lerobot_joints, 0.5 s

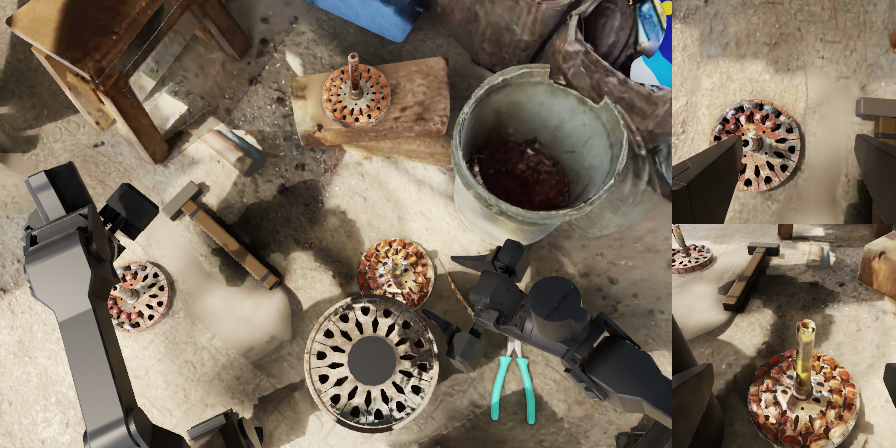R joints 47 72 35 11 -13 -4, 236 -7 162, 44 79 -43, 87 -50 -3, 86. L joints 25 82 81 -63 -14 -25, 282 489 218, 28 39 -88, 81 -59 -1, 56. Camera 75 86 980, 30 8 -95, 2 -100 -8
{"right_j1.pos": 46.6, "right_j2.pos": 72.2, "right_j3.pos": 34.8, "right_j4.pos": 11.1, "right_j5.pos": -13.0, "right_j6.pos": -4.4, "right_grip.pos": 100, "left_j1.pos": 25.1, "left_j2.pos": 82.4, "left_j3.pos": 80.9, "left_j4.pos": -63.1, "left_j5.pos": -14.0, "left_j6.pos": -25.4, "left_grip.pos": 66}

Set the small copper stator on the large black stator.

{"right_j1.pos": 44.8, "right_j2.pos": 89.6, "right_j3.pos": 36.9, "right_j4.pos": 28.6, "right_j5.pos": -20.5, "right_j6.pos": -7.3, "right_grip.pos": 100, "left_j1.pos": 25.1, "left_j2.pos": 82.4, "left_j3.pos": 80.8, "left_j4.pos": -63.1, "left_j5.pos": -14.0, "left_j6.pos": -25.4, "left_grip.pos": 66}
